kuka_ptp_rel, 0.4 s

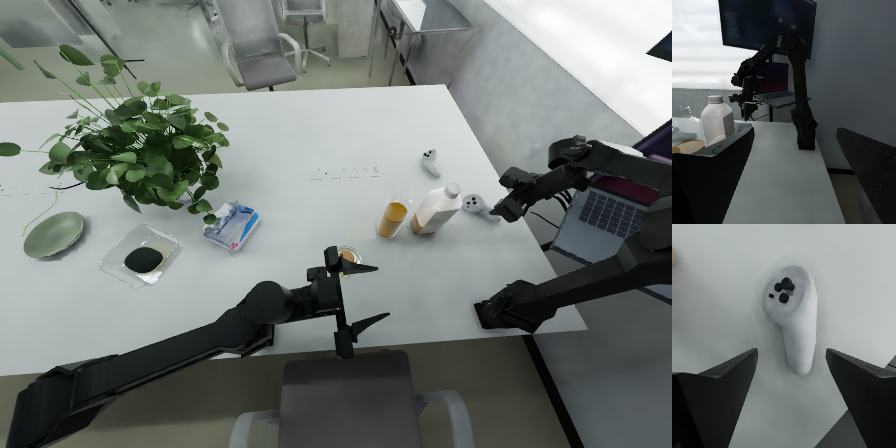R joints -27 99 70 -55 -11 -62, 306 -431 72, 17 12 -98, 58 -81 0, 63. L joints -69 32 7 30 16 -2, 54 33 218, 8 -99 6, -100 -8 1, 78. Camera -1 114 603, 46 -3 -88, -7 -100 0

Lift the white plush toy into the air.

R: GRIP(62.8)
L: PTP_REL {A1 -2.48, A2 -0.76, A3 -1.48, A4 2.03, A5 1.23, A6 0.04}
L: GRIP(77.7)
